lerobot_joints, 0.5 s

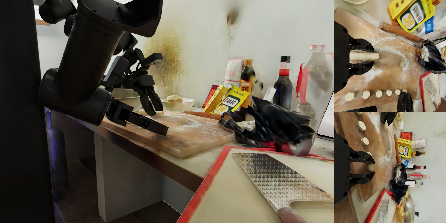R joints 4 -15 92 -55 -28 -52 -81, 157 -90 40, 88 -17 -45, -19 -98 0, 31. L joints -2 44 -42 -103 -1 33 -35, 299 143 38, 15 -48 -87, -95 -31 1, 35. Camera -216 -619 208, 59 79 -18, 80 -60 0
{"right_j1.pos": 3.9, "right_j2.pos": -14.7, "right_j3.pos": 92.3, "right_j4.pos": -55.2, "right_j5.pos": -27.6, "right_j6.pos": -52.4, "right_j7.pos": -81.3, "right_grip.pos": 29, "left_j1.pos": -2.1, "left_j2.pos": 44.4, "left_j3.pos": -42.1, "left_j4.pos": -102.7, "left_j5.pos": -0.8, "left_j6.pos": 32.6, "left_j7.pos": -34.8, "left_grip.pos": 33}

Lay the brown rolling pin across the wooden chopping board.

{"right_j1.pos": 8.2, "right_j2.pos": -30.0, "right_j3.pos": 85.6, "right_j4.pos": -89.3, "right_j5.pos": -23.6, "right_j6.pos": -34.0, "right_j7.pos": -83.9, "right_grip.pos": 34, "left_j1.pos": -6.9, "left_j2.pos": 44.7, "left_j3.pos": -42.3, "left_j4.pos": -112.4, "left_j5.pos": -2.5, "left_j6.pos": 44.4, "left_j7.pos": -38.4, "left_grip.pos": 38}
